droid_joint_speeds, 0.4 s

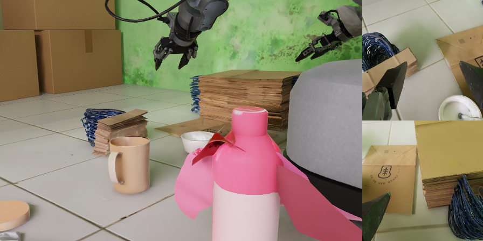R joints -115 72 28 123 11 -15 2, 293 -211 234, 79 12 -60, 16 -99 2, 101. L joints 90 -69 -28 -114 -14 32 7, 420 203 227, 76 -22 -62, -27 -96 1, 63. Camera -418 817 325, 77 -60 -23, -62 -79 0

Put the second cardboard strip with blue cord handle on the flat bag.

[0.00, 0.00, 0.00, 0.00, 0.00, 0.00, 0.00, 0.00, -0.63, 0.90, 0.28, 0.59, 0.02, -0.11, 0.96, 0.41]
